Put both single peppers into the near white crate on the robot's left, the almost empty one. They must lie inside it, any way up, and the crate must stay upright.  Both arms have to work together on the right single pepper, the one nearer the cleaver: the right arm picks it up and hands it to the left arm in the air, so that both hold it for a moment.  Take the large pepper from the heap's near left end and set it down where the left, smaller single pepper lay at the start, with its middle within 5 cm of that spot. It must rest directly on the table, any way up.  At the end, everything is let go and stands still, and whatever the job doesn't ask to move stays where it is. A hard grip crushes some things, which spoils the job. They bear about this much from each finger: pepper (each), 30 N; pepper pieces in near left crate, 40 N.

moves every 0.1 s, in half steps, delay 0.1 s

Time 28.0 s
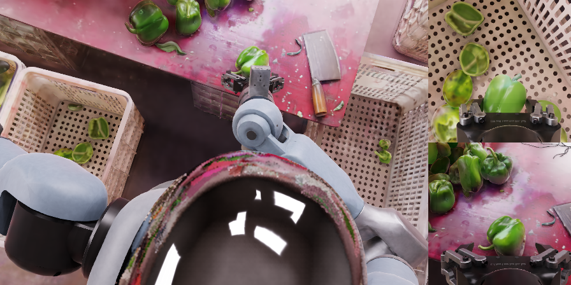C579 R527748351503575566600502494104e590707241 L384840291512599511569500427069e391677293

R518516488e533478517 L493544497
R518516488e541470525 L492524500
R514506497 L488518503
R505506495 L492520502
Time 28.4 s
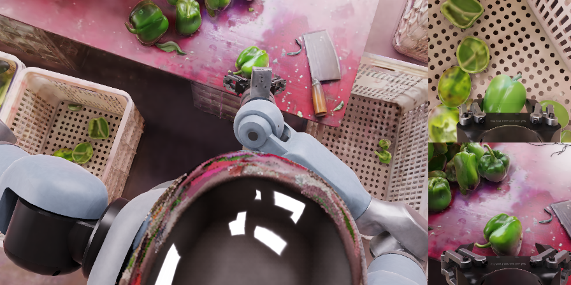C579 R529749350504576565600501493104e594704245 L383847291512599512569500428069e394685289

R505506495e529472526 L500522498
R503504497e535466535 L496518499
R507498503 L494514499
L494510501
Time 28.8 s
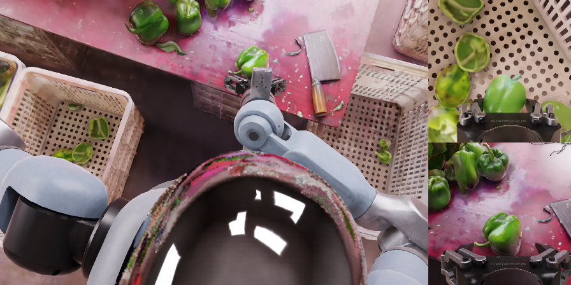C579 R529750350504576565600501493104e597701247 L383850290512599512569500428069e397688287

R501504498 L496510501
Re525472527 L496510501
Re525470529 L498512499
R505496503 L498508499
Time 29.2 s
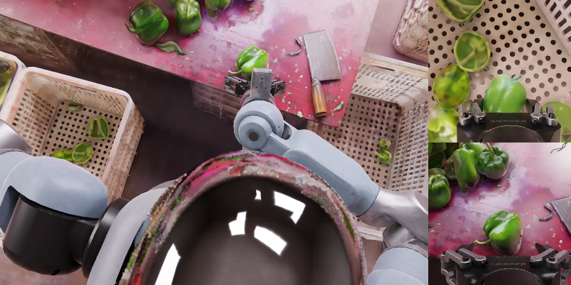C579 R529750349504576564600501493104e599699249 L383853291512599512569500428069e398691286

L496502499500500500522
L496498499500500500522
L498498499500500500516
L498500499500500500505
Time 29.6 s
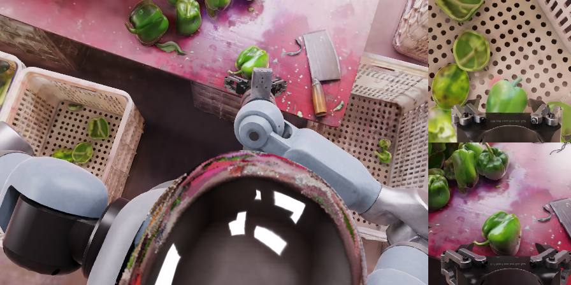C579 R529750349504576564600500493104e600698251 L383853290512599512569500428089e399692285

L496500499
hold
hold
hold
